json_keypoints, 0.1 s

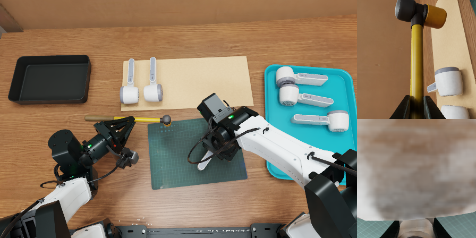R 251 -56 44, 1 12 -99, -61 -79 -11, 21. L 308 185 142, 68 -71 -17, -22 2 -98, 13. Camera 65 39 801, 35 2 -94, -1 -100 -2
{"right": {"points": [249.2, -70.6, 162.8, 263.4, -39.7, 45.9, 238.5, -71.9, 41.5]}, "left": {"points": [225.4, 270.1, 162.5, 304.0, 185.3, 126.5, 311.1, 184.6, 158.4]}}

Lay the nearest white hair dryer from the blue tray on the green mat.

{"right": {"points": [251.6, -68.4, 154.7, 258.1, -47.1, 36.4, 245.3, -62.4, 34.6]}, "left": {"points": [225.4, 270.1, 162.6, 305.3, 185.1, 132.8, 309.7, 184.7, 152.3]}}
